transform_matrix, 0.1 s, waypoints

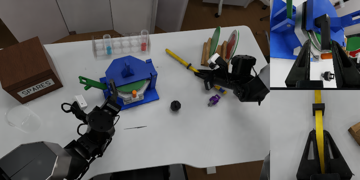R 472 -283 13, 66 55 -52, 64 -76 0, 10. L 350 70 138, 89 -30 -34, 11 -58 81, 32. Camera 72 32 721, 45 -6 -89, -13 -99 0
right matrix: 0.394 0.644 0.656 0.472 0.336 -0.765 0.550 -0.283 0.856 0.003 -0.517 0.013; gripper: 0.010
left matrix: 0.433 0.113 0.894 0.350 0.759 -0.580 -0.295 0.070 0.485 0.807 -0.337 0.138; gripper: 0.032

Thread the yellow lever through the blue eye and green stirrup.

right matrix: 0.261 0.688 0.677 0.453 0.396 -0.716 0.575 -0.284 0.880 0.118 -0.460 0.051; gripper: 0.000
left matrix: 0.533 0.070 0.844 0.338 0.459 -0.861 -0.218 0.129 0.711 0.503 -0.491 0.123; gripper: 0.011
